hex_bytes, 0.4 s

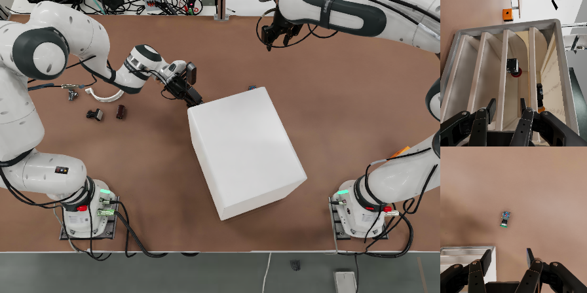R 210 726 678, -1 100 0, 94 1 34, 62. L -45 875 493, 74 14 -66, 10 -99 -10, 45. Camera 1063, 1 93 37, 100 -1 0

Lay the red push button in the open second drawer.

80A7FC8008008008004CD8017FF7A780580C7FD7F0
